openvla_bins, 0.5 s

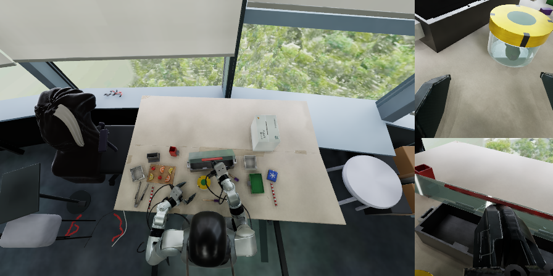R 25 125 961, -49 -67 56, 86 -47 19, 0. L -98 277 991, 72 -43 55, 68 59 -43, 82. Camera 1050, -1 -43 -90

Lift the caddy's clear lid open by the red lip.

126 96 130 128 128 128 0 128 128 128 128 128 128 255
